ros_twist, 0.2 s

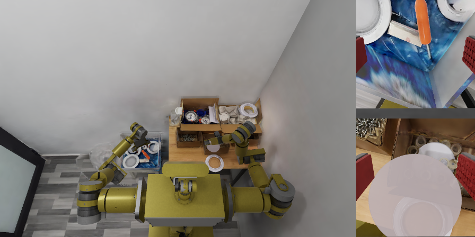R 400 -194 148, 41 17 -90, 26 -96 -6, 72. L 496 310 -175, 0 0 -100, 51 -86 0, 83. Camera -183 30 1258, 56 -1 -83, 0 -100 0

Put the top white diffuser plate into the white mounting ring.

right_twist: {linear: {x: -0.112, y: -0.009, z: -0.024}, angular: {x: -0.07, y: 0.10, z: 0.35}}
right_gripper: {position: 0.067}
left_twist: {linear: {x: 0.000, y: 0.000, z: 0.000}, angular: {x: 0.00, y: 0.00, z: 0.00}}
left_gripper: {position: 0.083}
